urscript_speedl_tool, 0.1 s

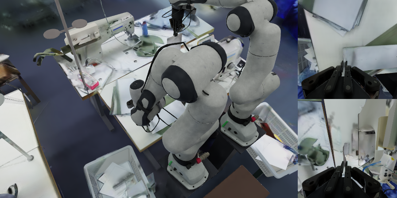R 169 847 1157, -2 99 -15, 53 -11 -84, 9. L -14 1086 619, 14 99 -3, 83 -10 56, 9. Camera 1121, 0 80 60, 100 1 0

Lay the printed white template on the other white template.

speedl(in_tool([0.000, 0.000, 0.000, 0.00, 0.00, 0.00]), a=5) # right
rq_move(254) # right
speedl(in_tool([0.000, 0.000, 0.000, 0.00, 0.00, 0.00]), a=5) # left
rq_move(255) # left
